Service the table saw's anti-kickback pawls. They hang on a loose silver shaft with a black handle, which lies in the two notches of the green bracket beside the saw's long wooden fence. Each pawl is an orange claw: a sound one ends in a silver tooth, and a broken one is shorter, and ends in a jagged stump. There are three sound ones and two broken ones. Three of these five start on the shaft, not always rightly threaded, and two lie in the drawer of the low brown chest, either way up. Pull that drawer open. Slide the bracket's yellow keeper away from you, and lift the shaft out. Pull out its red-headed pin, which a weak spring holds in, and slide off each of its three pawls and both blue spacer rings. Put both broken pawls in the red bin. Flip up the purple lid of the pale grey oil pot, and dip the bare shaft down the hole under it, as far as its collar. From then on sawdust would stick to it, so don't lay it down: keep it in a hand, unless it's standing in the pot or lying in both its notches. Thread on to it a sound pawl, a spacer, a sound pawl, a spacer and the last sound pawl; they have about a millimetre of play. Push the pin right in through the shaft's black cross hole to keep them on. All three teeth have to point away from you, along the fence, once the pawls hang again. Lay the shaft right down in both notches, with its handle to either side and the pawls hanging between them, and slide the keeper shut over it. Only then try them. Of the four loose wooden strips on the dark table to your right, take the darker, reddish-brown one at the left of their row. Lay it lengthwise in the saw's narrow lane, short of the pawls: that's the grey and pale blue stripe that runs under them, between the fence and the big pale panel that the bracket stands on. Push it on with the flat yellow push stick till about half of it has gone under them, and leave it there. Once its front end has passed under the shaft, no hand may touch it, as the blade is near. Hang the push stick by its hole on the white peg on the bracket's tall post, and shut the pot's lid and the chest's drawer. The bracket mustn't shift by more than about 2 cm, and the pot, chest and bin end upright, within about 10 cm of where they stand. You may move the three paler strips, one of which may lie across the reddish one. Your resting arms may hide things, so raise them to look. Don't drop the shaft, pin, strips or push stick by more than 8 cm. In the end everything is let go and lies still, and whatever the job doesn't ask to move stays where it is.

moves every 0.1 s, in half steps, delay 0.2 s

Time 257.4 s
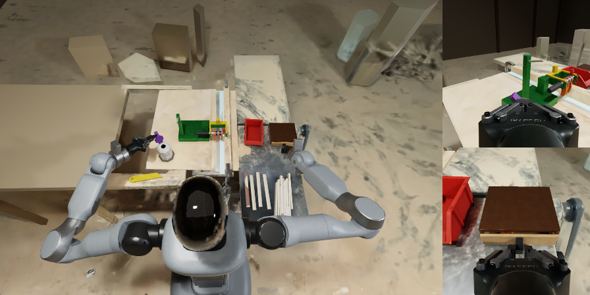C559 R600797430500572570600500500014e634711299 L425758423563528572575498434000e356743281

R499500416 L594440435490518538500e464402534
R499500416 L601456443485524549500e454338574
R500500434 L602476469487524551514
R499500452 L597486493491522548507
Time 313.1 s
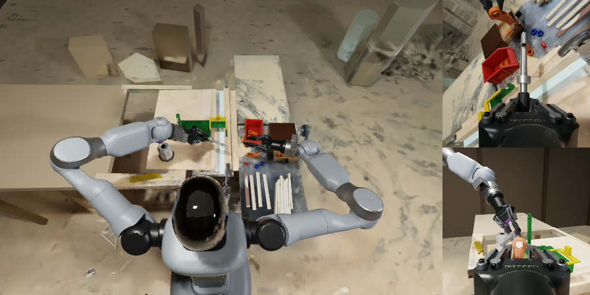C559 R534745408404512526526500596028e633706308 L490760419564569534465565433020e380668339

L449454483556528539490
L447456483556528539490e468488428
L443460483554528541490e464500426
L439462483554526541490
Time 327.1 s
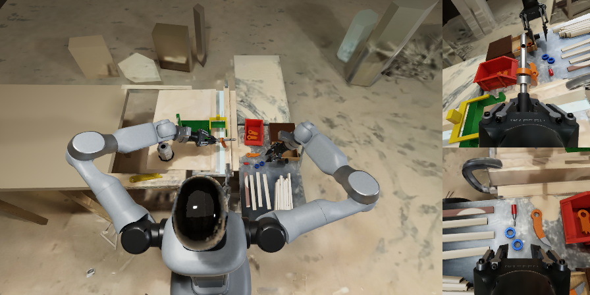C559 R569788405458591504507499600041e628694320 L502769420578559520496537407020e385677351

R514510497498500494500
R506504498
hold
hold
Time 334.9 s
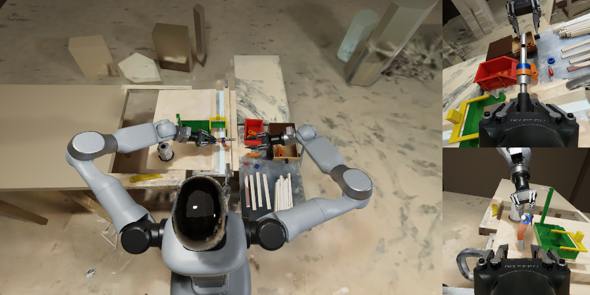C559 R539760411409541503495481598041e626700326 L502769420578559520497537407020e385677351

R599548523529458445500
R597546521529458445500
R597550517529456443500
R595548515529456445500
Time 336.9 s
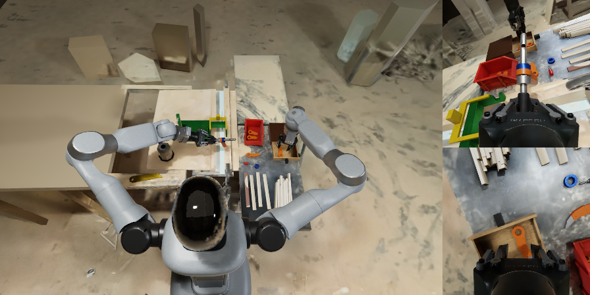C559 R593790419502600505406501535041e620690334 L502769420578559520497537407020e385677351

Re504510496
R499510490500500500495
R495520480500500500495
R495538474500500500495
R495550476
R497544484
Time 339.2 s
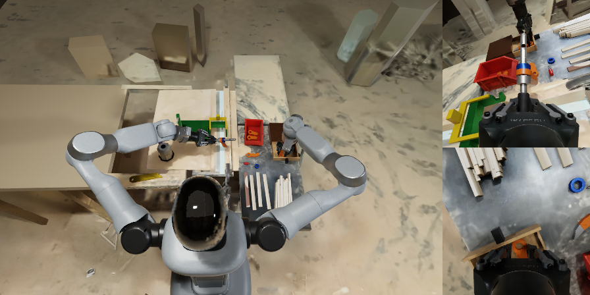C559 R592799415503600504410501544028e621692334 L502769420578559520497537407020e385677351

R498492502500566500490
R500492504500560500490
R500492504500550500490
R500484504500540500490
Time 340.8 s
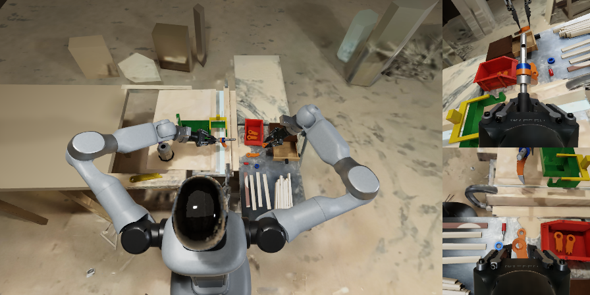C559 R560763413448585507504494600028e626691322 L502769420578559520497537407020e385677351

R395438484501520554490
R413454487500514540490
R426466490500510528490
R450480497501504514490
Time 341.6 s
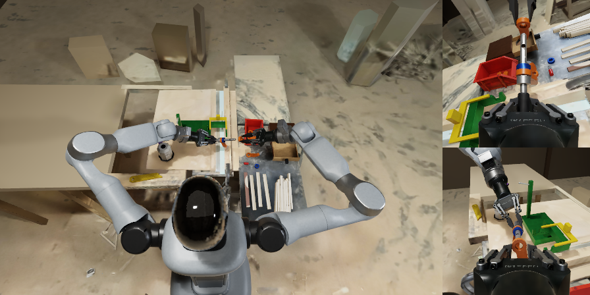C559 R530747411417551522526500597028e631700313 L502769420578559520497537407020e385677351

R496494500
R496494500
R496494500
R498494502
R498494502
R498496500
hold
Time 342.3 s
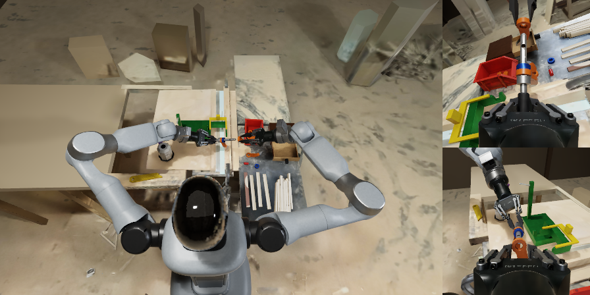C559 R529747411417551522525500597028e631700313 L502769420578559520497537407020e385677351

hold
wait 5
R492506502500500504490
R486512503500500506490
R482520505
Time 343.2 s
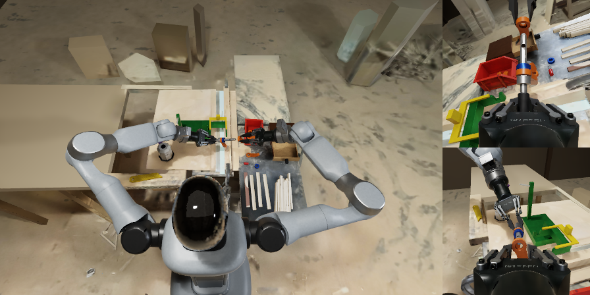C559 R529746411416550522525499597028e631700314 L502769420578559520497537407020e385677351

R478520505
R466522506
R458526508
R445530509
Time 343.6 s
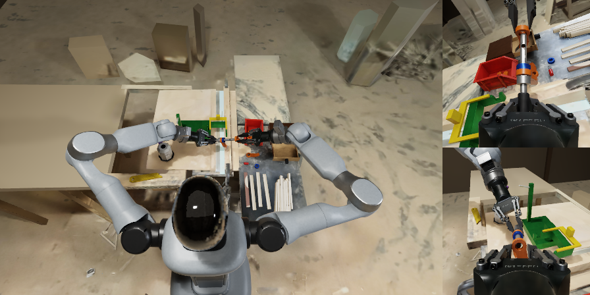C559 R525749412415548523526500597028e630699317 L502769420578559521497537407020e385677351

R441534513
R454528508
R470518504
R486508503500500500514
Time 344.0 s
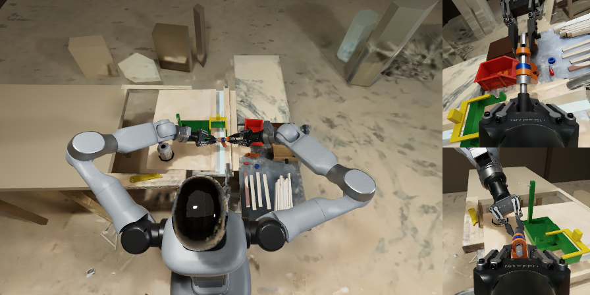C559 R515754415415548522526500597028e627698324 L502769420578559521497537407020e385677351

R494504502500500500514
R500502500500500500512
hold
hold
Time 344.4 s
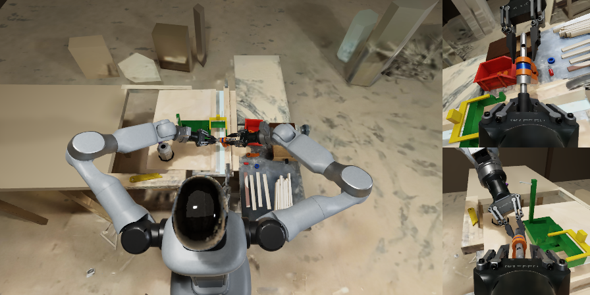C559 R512756415415549522526500597037e626697327 L502769420578559521497537407020e385677351

hold
hold
hold
hold
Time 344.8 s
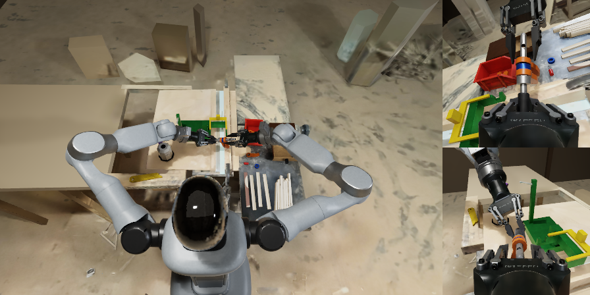C559 R512756415415549522526500597041e626697327 L502769420578559521497537407020e385677351

R516492497
R530484492
R559472489
R577466482
R579488484501500490500
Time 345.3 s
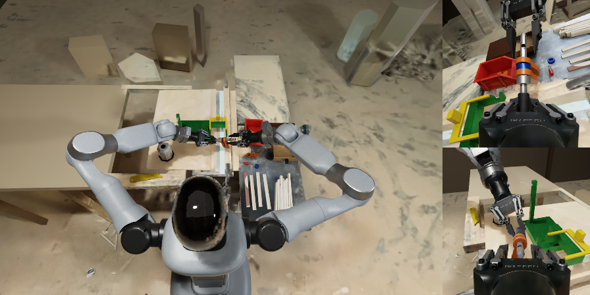C559 R516754414415549521525500597041e627698324 L502769420578559521497537407020e385677351

R573514488499498482500
R577554482496494470500
R589584481492492460500
R595600477491490453500
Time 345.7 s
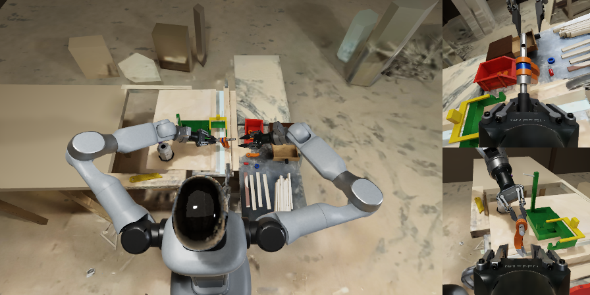C559 R530755409420557519522499598041e630699316 L502769420578559521497537407020e385677351

R597604475491488451500
R591598475492488456500
R585590477492490458500
R569574480494492466500
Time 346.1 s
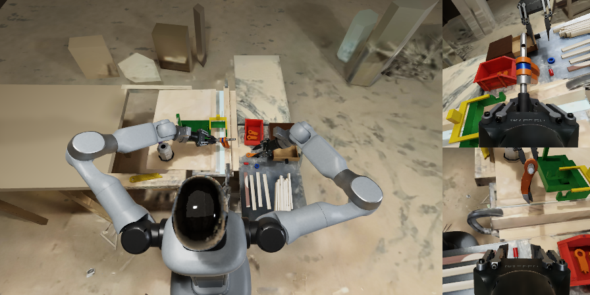C559 R550775404442581509513498599041e629697317 L502769420578559521497537407020e385677351

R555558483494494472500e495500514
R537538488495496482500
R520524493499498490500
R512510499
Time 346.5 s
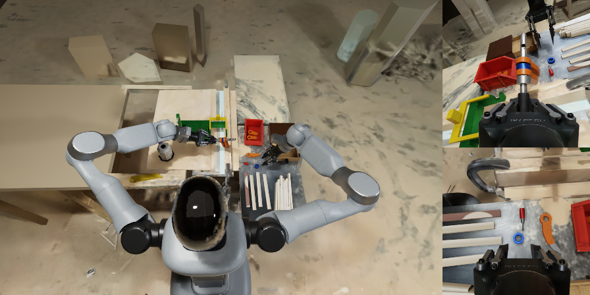C559 R563790400463593503507500600041e628695320 L502769420578559521497537407020e385677351

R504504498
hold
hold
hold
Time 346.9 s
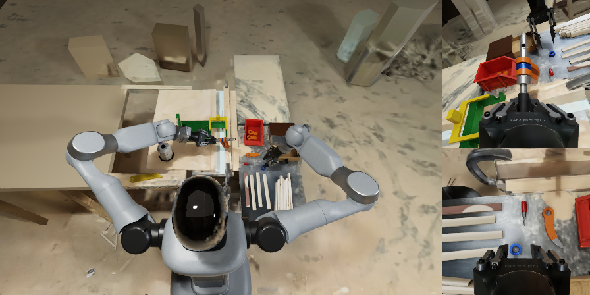C559 R565792400466594502506500600041e628696320 L502769420578559521497537407020e385677351

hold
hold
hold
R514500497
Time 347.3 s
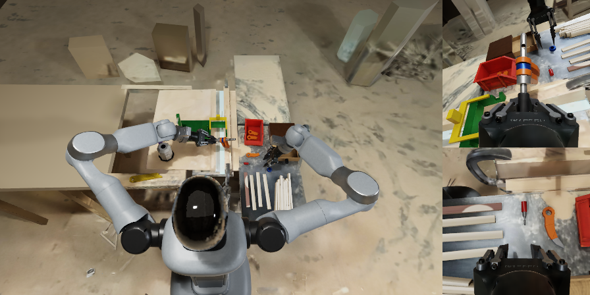C559 R565792399466594502506500600041e628696320 L502769420578559521497537407020e385677351

R528500494
R553500485
R573500482
R571500484
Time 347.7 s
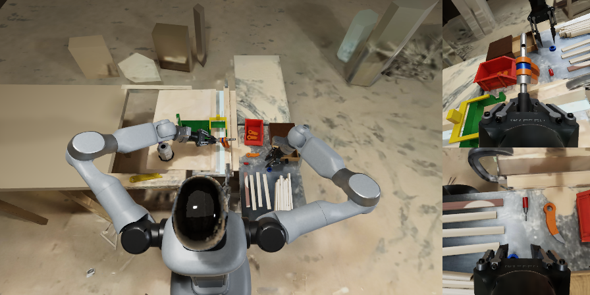C559 R569792398466594502506500600041e629697317 L502769420578559521497537407020e385677351

R557498487
R536498492
R524498495
R510498499
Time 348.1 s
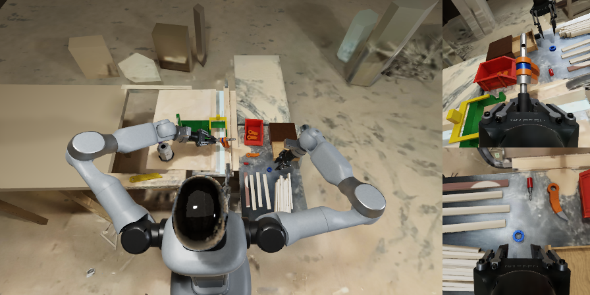C559 R581792395466594502506500600041e632700310 L502769420578559521497537407020e385677351

R504498500
hold
hold
hold
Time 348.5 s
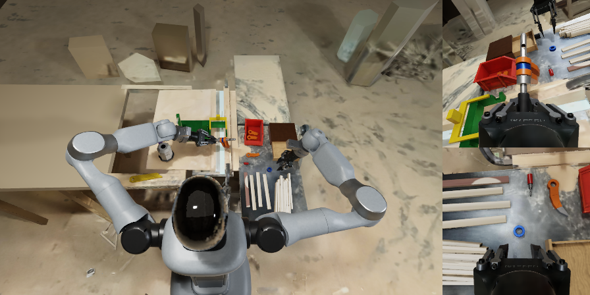C559 R583792394466594502506500600041e632701309 L502769420578559521497537407020e385677351

hold
R486510501
R468520502
R456534498
R456546496
R472542494
R484532493
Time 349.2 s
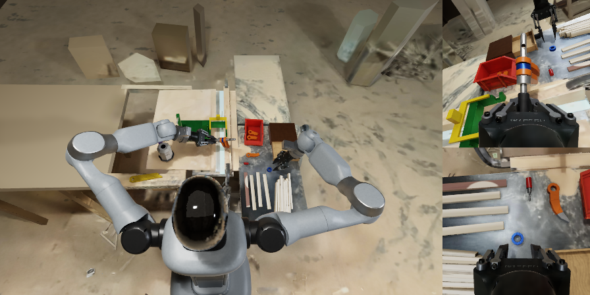C559 R577796396466594503507499600041e631700311 L502769420578559521497537407020e385677351

R492516498498498500471
R496508498498498500471
R498502500500500500479
R498502498500500500486
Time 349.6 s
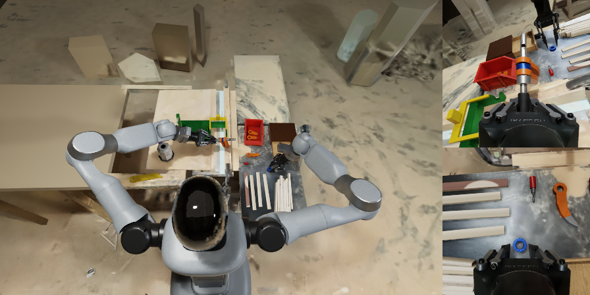C559 R575801395466594502506500600030e631700314 L502769420578559521497537407020e385677351

R498502498500500500486
R498502498500500500486
R498486500
R498470500
R486438507501502510490
R471416512505504520490
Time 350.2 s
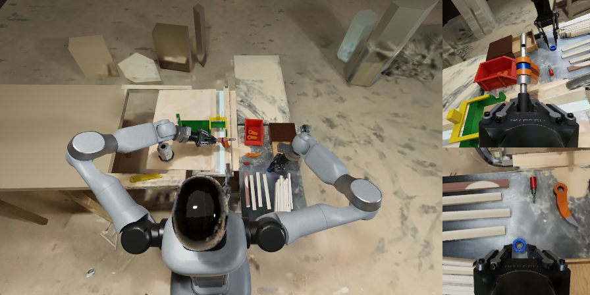C559 R574800394466594501506501600026e631700314 L502769420578559521497537407020e385677351

R447406525508506540490
R424404532511510555490
R422406536511512561490
R416406536513512565490
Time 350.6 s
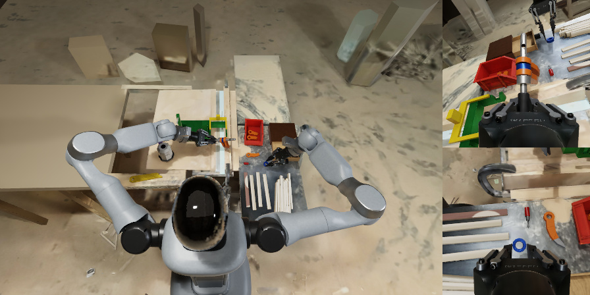C559 R567786396451587504508500600026e632701310 L502769420578559521497537407020e385677351

R418406538511512565490
R416408534511512565490
R424420532509510559490
R431430522507508552490
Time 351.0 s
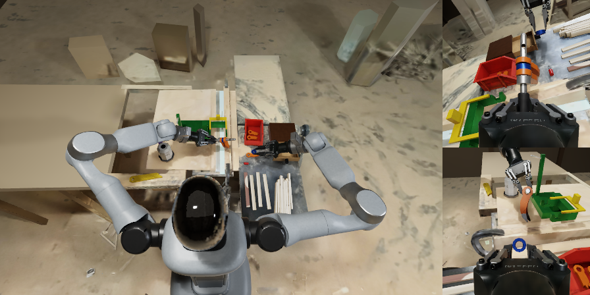C559 R547763404415549517519497598026e633705307 L502769420578559521497537407020e385677351

R439448519506506538490
R447462513504504528490
R460478508501500514490
R472492504
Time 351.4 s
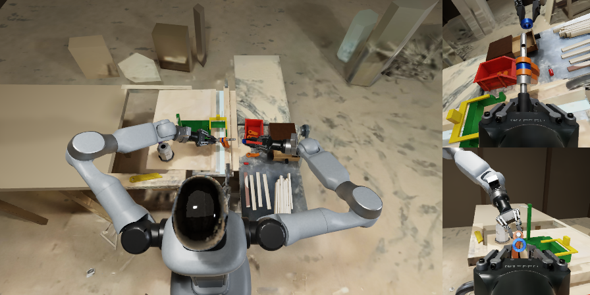C559 R535749410405517525526499597026e632706310 L502769420578559521497537407020e385677351

R484494503
R492496500
hold
hold
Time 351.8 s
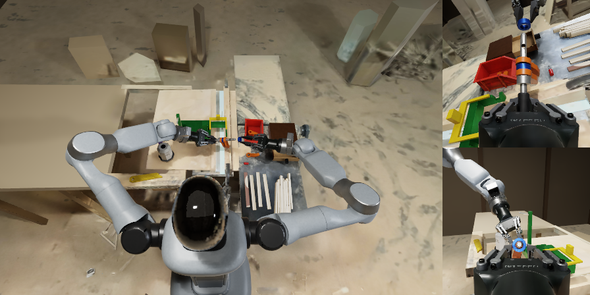C559 R530747410404513525525500597026e632706313 L502769420578559521497537407020e385677351

hold
R492502504502504502490
R484506505502506502490
R478512501
R476514503
R470520504
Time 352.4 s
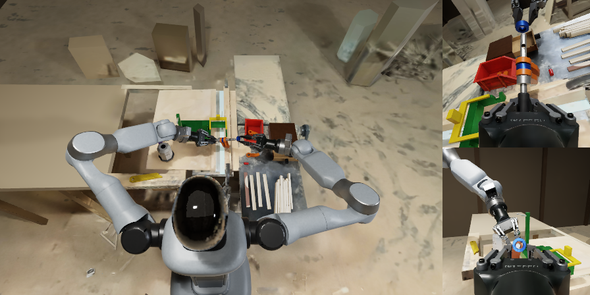C559 R528748411405512528528500596026e631706314 L502769420578559521497537407020e385677351

R466522506
R456526508
R447530509
R460524506
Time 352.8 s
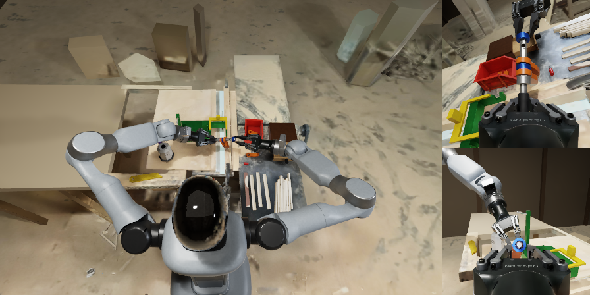C559 R522751413405512528528499596026e630705318 L502769420578559521497537407020e385677351

R474516503
R490508501500500500516
R496504502500500500516
R500500500500500500514
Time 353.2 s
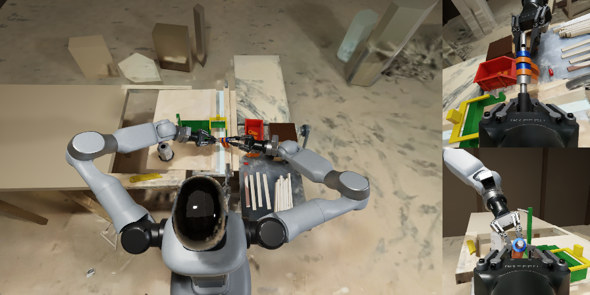C559 R515755414405512528528500596027e628705325 L502769420578559520496537407020e385677351

hold
hold
hold
hold
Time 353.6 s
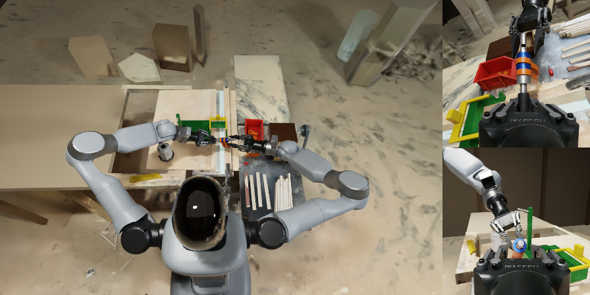C559 R515755414405512528528500596041e628705324 L502769420578559520496537407020e385677351

R516492497
R530484492
R553478491500500496500
R565478487498498494500
R564504497499496480500
R558532507498494466500
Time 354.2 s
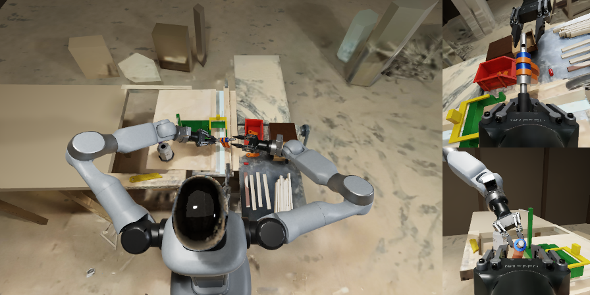C559 R520753412405513527527500596041e629705320 L502769420578559520496537407020e385677351

R557560515495488450500
R565584520493484436500
R569590526494482430500
R571594524492482427500
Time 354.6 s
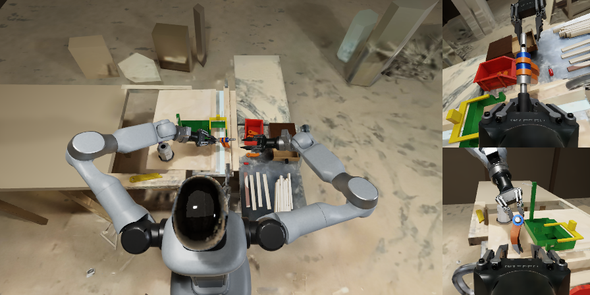C559 R533762412411542518519497598041e629701319 L502769420578559520496537407020e385677351

R567588524492484433500
R561582519493484438500
R551568515495486450500
R538552510494488460500
